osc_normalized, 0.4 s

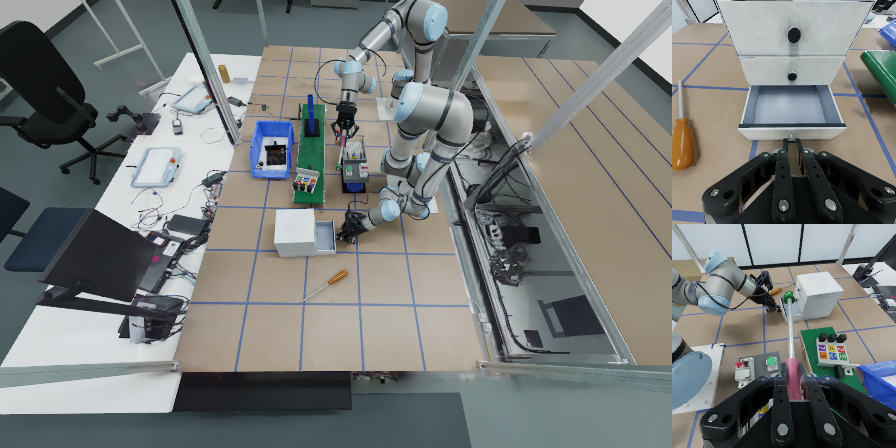R 397 283 265, 9 62 -78, 99 -14 0, 20. L 402 655 35, 64 4 -77, 6 -100 0, 15. Camera 461 1142 1032, -4 -49 -87, -100 0 5

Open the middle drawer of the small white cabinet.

[0.000, 0.000, 0.000, 0.000, 0.000, 0.000, 0.99, -0.048, -0.005, -0.005, 0.000, 0.000, 0.000, 1.00]
